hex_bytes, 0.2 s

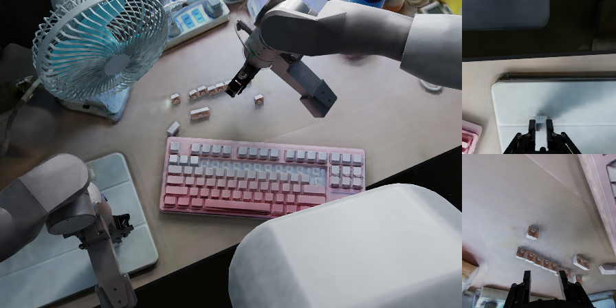R 15 920 519, -25 95 18, -60 -1 -80, 38. L -201 953 234, 0 100 1, -93 0 -37, 14. Camera 986, 0 93 38, 100 0 0

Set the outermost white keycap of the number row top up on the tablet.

80080080080080080079680080580F80280D80797D
